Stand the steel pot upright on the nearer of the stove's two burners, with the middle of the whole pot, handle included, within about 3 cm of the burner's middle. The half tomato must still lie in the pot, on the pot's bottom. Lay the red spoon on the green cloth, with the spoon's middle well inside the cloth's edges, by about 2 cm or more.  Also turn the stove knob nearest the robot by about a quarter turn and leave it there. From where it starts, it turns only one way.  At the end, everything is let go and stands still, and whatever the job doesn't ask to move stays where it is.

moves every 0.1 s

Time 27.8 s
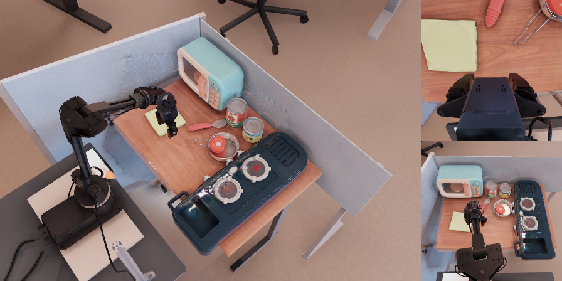C559 R467749412500600501443499582051

R508502505500506500489
R515506508499511501489
R523509513499512501494
R527513515499511501500
R521511511499508501500
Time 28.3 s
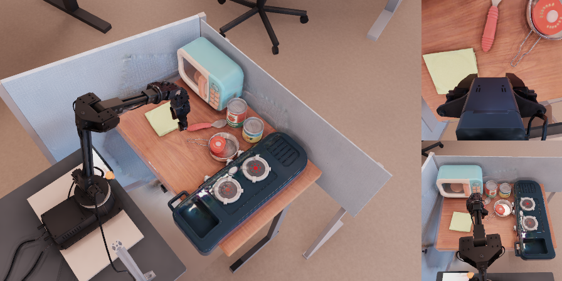C559 R477749418502600502457499590041

R520511510498508501500
R522511513498509501500
R520512512499507501500
R512510507499505502500
R508511505499504502500
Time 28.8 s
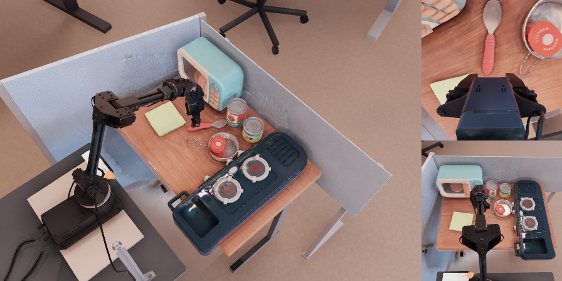C559 R487751422502600502468499595041

R509512506499504501500
R507512505498504501500
R506511503498504501500
R504509503499503501500
R503509503
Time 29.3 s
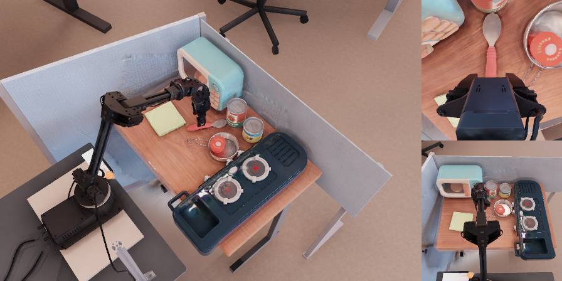C559 R491754425502600502475499597041

R503508503499502501500
R503509503499503501500
R502508502
R500507500
R498505500
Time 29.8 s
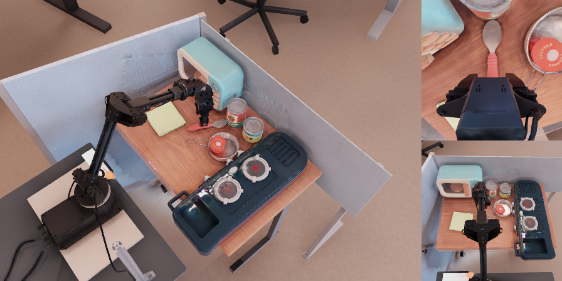C559 R494756426502600502478499597041

R497505500
R498505500
R498505500
R498503500
R498502500
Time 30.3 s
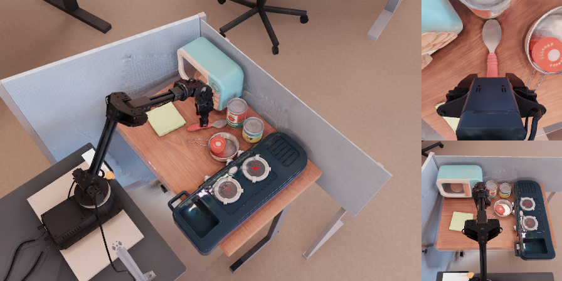C559 R493757426501600501478499598041

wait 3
R497509501
R495518501
R495523502500501500500
R495524501
R496520501
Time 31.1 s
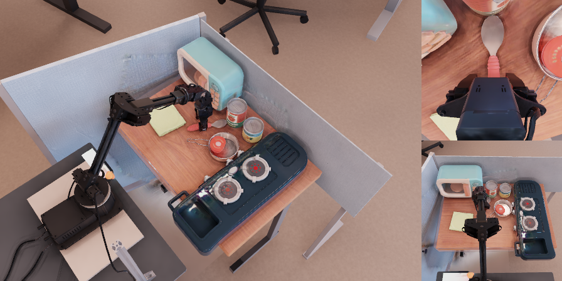C559 R493764427501600501480499598041

R496516500
R497509500500499500460
R498504501500499500460
R499501501500500500475
R499501500500500500480
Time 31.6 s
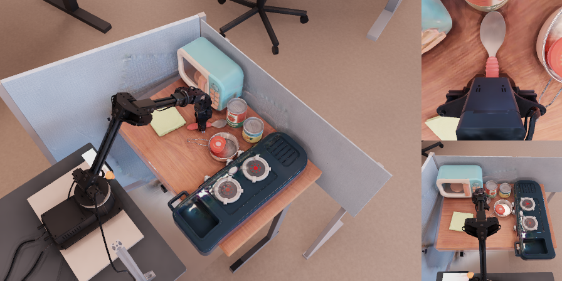C559 R492767427501600501480499598021

R499501501500499500480
R499501501500499500480
R499489501
R500478502
R501469502
R503465504
R504475504502500498490
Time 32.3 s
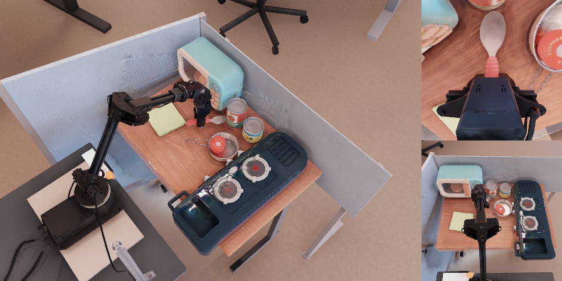C559 R491759426499600499480501598021

R503488502
R502494501
R501495501
R501495501
R501496501
R501497501
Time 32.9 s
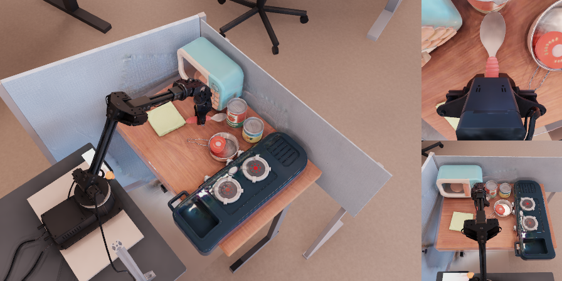C559 R492758427500600500480500598021

hold
hold
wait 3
R490500498500493500490
R479500497500487500490
R469500500500485500490
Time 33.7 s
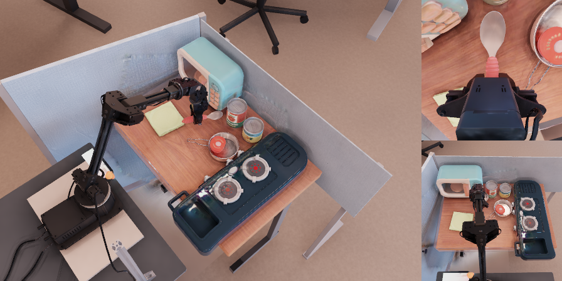C559 R487756426500600500470500596021

R463501504500486500490
R469501505501489500490
R468499505501489500490
R465500504500488500490
R467500505500488500490
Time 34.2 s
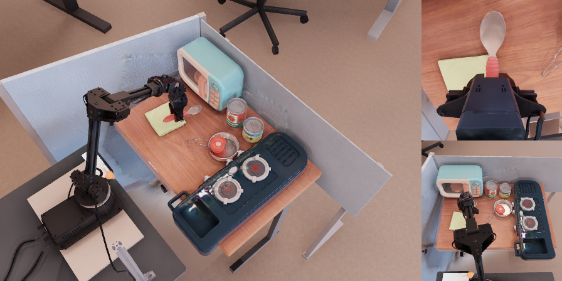C559 R471756429499600500453500588021

R469504506500487500490
R472508504500487500490
R475508502500489500490
R483511501500491500490
R490514500500492500490
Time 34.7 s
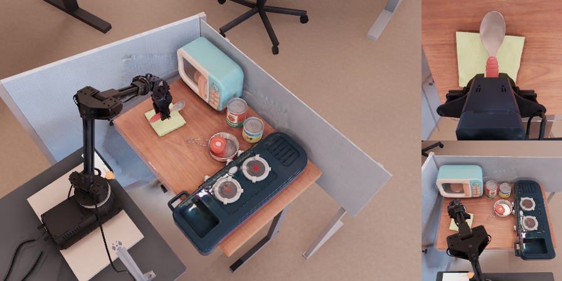C559 R460758432500600501438499578021

R493514499500493500490
R494513498499494500490
R495513498499495501490
R497513497499497501490
R498513497
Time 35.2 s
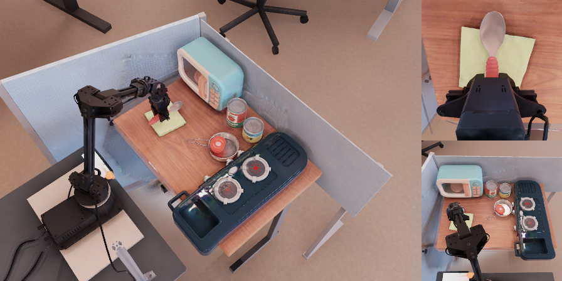C559 R459762432500600502432498573021

R498513496
R498511496
R498508497499500500518
R499506497499500500518
R498505497499499500515
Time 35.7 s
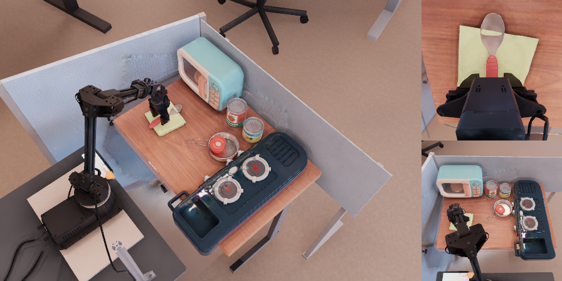C559 R458764432500600502432498573037

R499505497
R499506497
R500504497
R499502498
hold
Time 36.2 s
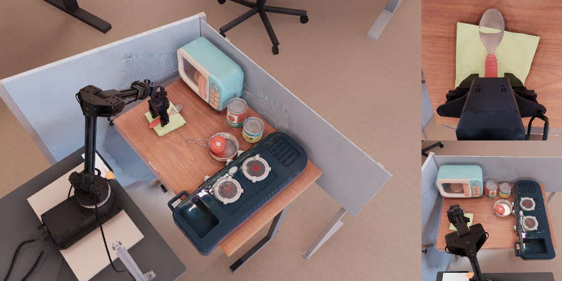C559 R458765431500600502432499573037

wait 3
R501488502
R502475505
R511469500500495501490
R521463499502489500490
R530475493502488500494
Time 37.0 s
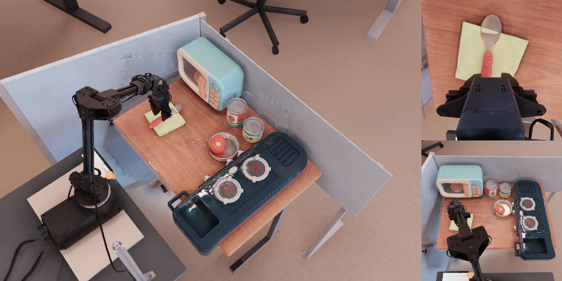C559 R462756430499600499422500563028

R537489489502489499500
R536495486501491500500
R536496486501492501500
R537497486500491501500
R537499485500491501500
